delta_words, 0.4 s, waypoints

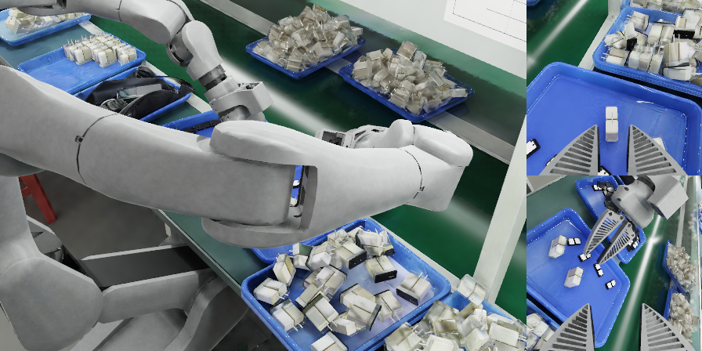R 134 676 863, -18 63 75, 23 -72 66, 55. L 28 810 975, 54 76 -36, -55 0 -83, 33. Camera 910, -1 64 77, 100 1 0

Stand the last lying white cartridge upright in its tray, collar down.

R right 0 tipaway 0 open 1 L left 24 up 56 away 21 tipaway 0 open 2
